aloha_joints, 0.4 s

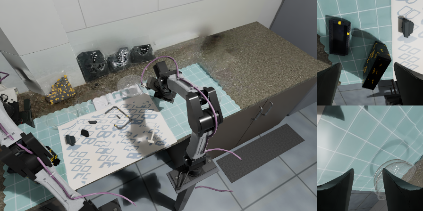R joints -3 92 69 -43 12 -48, 349 -310 120, 39 -23 -89, 59 -68 43, 46. L joints 20 127 141 -88 10 28, 417 370 210, 33 -6 -94, -16 -99 1, 86. Camera -218 61 901, 55 -28 -79, -45 -89 0
[0.349, 2.208, 2.468, -1.535, 0.173, 0.484, 0.99, -0.053, 1.605, 1.205, -0.748, 0.210, -0.839, 0.53]

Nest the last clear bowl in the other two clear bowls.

[0.349, 2.208, 2.468, -1.535, 0.173, 0.484, 1.00, 0.063, 1.686, 1.291, -0.688, 0.212, -0.996, 0.52]
